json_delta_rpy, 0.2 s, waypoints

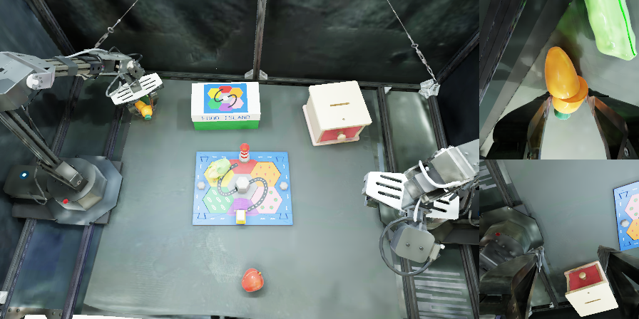R -81 -266 281, 0 0 -100, 24 97 0, 59. L 274 337 24, 0 0 -100, 58 -81 0, 37. Camera -271 19 890, 41 1 -91, 5 -100 1

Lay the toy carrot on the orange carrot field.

{"right": {"position": {"x": 0.0, "y": -0.1, "z": 0.0}, "grip": 1.00}, "left": {"position": {"x": -0.2, "y": -0.1, "z": 2.3}, "rotation": {"roll": 0.0, "pitch": 0.0, "yaw": -0.2}, "grip": 0.56}}
